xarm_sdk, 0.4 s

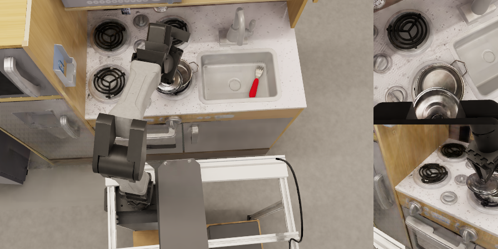R 332 -93 95, 42 -22 -88, -44 -90 1, 15. Camera -141 -126 1128, 30 -2 -95, -6 -100 0
arm.set_servo_cartesian([332.3, -92.6, 94.7, 179.2, -28.3, -25.8])
arm.set_gripper_position(171)

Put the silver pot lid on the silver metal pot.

arm.set_servo_cartesian([341.8, -99.0, 92.9, 179.3, -28.7, -25.7])
arm.set_gripper_position(0)
